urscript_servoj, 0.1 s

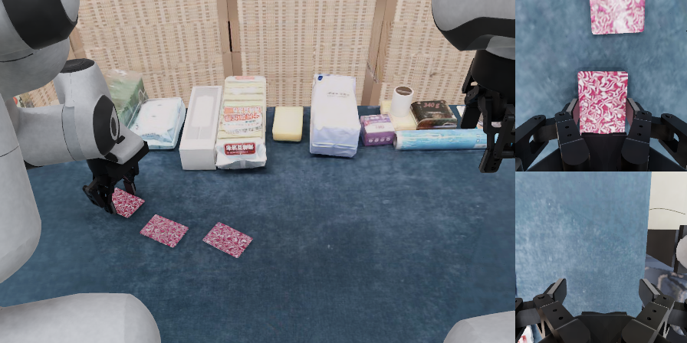R joints 0 -41 0 -153 -1 112 45, 331 -257 323, 0 -1 -100, -100 0 0, 85. L joints 13 26 -1 -131 0 157 84, 512 362 22, 0 0 -100, -89 46 0, 53. Camera -166 14 748, 72 5 -69, 3 -100 -4
servoj([-0.0071, -0.7149, -0.0064, -2.6654, -0.0148, 1.9548, 0.7830]) # right
rq_move(0) # right
servoj([0.2301, 0.4479, -0.0110, -2.2922, 0.0086, 2.7345, 1.4732]) # left
rq_move(96) # left

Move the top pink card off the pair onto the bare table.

servoj([0.2375, 0.4670, -0.0127, -2.2773, 0.0063, 2.7409, 1.4821]) # left
rq_move(128) # left
